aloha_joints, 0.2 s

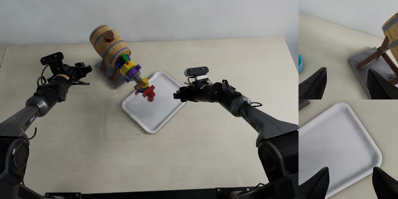R joints 15 103 -57 34 21 -25, 397 -155 109, 48 33 -82, 25 -94 -23, 58. L joints -3 104 -58 -10 -4 -10, 486 269 163, 82 -3 -58, 14 -96 25, 55. Camera 2 -4 857, 44 -1 -90, -3 -100 0
[-0.057, 1.816, -1.020, -0.173, -0.064, -0.173, 0.56, 0.256, 1.796, -0.996, 0.586, 0.364, -0.439, 0.58]

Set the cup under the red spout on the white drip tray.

[0.006, 1.868, -0.934, -0.129, -0.252, -0.104, 0.57, 0.256, 1.796, -0.996, 0.586, 0.364, -0.438, 0.58]
